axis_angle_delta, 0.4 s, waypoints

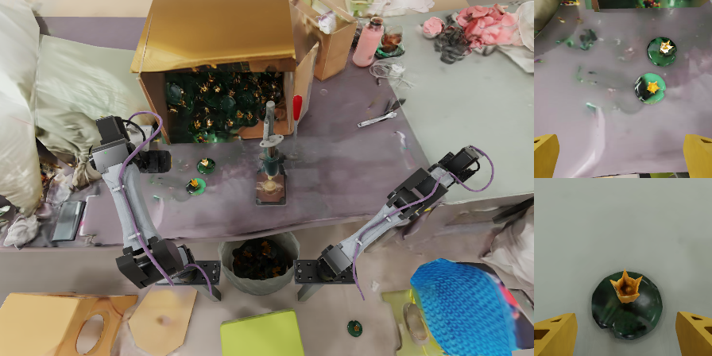R 390 -791 65, 50 -72 -49, -82 -57 0, 59. L 269 312 285, 52 0 -85, 1 -100 0, 75. Camera -192 -19 1002, 49 -2 -87, -1 -100 1

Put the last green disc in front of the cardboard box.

right position: 1.4 -2.2 -2.6; rotation: 0.77 0.64 0.00 1.3; gripper: 6.1
left rotation: 0.42 -0.90 -0.11 0.1; gripper: 7.5
